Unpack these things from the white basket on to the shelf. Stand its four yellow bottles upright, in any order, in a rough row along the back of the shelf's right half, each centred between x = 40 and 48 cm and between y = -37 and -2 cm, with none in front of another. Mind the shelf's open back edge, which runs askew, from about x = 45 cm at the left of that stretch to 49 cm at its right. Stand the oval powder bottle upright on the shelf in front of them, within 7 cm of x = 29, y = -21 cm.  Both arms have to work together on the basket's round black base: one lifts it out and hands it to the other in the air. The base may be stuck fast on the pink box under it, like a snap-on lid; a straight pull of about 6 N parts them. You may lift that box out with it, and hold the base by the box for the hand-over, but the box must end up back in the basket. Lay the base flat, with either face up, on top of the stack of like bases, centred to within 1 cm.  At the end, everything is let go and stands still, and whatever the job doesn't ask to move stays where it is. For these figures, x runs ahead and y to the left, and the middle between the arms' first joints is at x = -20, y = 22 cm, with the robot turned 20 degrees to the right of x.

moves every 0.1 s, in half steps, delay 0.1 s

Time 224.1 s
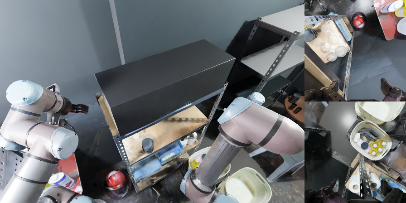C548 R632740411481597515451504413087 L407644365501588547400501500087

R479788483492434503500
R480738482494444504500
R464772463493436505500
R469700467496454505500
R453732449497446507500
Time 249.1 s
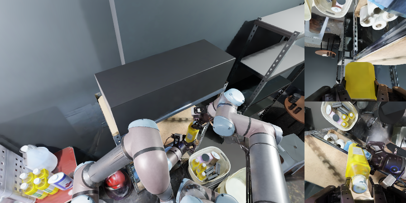C548 R556687374468593519448500415046 L560727375564531570426500568054

R501518503517500526529
R501526503524500538514
R500530504530500548509
R500534504533502551500
R498536504534502554500
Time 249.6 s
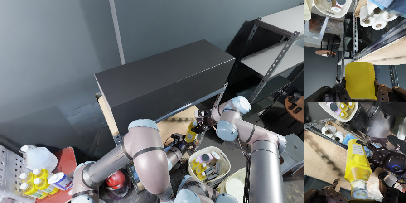C548 R556690374455585526448499414082 L560727376564531570426500568054

R498538504535504552500
R497538505532506549500
R497534505529506541500
R499532506524508534500
R500532504520508527500
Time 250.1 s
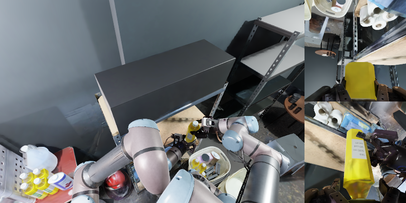C548 R556695374436565540447500415082 L560727375564531570426500568054

R500530504516508523500
R499530502515508520500
R499526502512508517500
R499524502510508516500
R499518502508506511500
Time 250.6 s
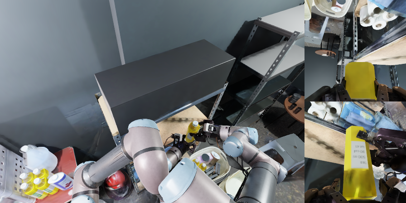C548 R556700375430553548444500417082 L560727375564531570426500568054

R499516502506506510500
R499516502507504508500
R501516503507504508500
R501516503507504508500
R501514503505504507500
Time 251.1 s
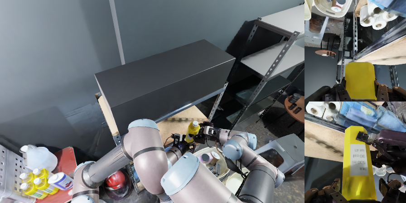C548 R555702375429547552442500419082 L560727375564531570426500568054

R499514502505504507500
R499512502504504506500
R500512500504504506500
R500510500504504506500
R502510501505504504500
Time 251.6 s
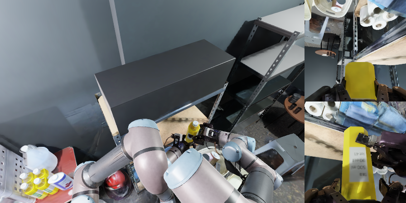C548 R555704375428543554440500420082 L560727375564531570426500568054

R502508501505502504500
R502508501
R501508503503502504500
R499508502503502504500
R499508502503502504500
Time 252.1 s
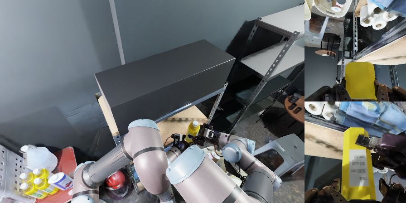C548 R555706375428541556439500421082 L560727375564531570426500568054

R500508500503502504500
R500508500505502504500
R502508501
R500506500
hold
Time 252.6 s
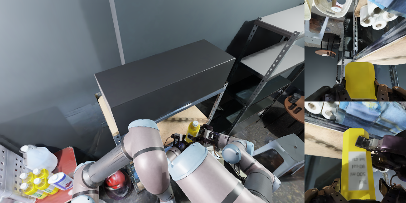C548 R555707375427538557438500421082 L560727375564531570426500568054

R500502500499502502460
R499502502500502500460
R499500502500502500460
R501500503
R500500500500500500460
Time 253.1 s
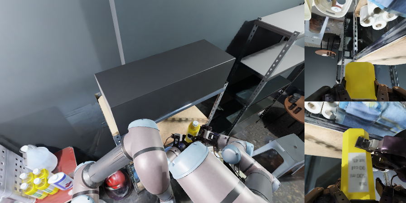C548 R555707376428537558437500422064 L560727375564531570426500568054

R499502497498498499460
R499502497500498500460
R497502496497498501460
R499502497497498501460
hold
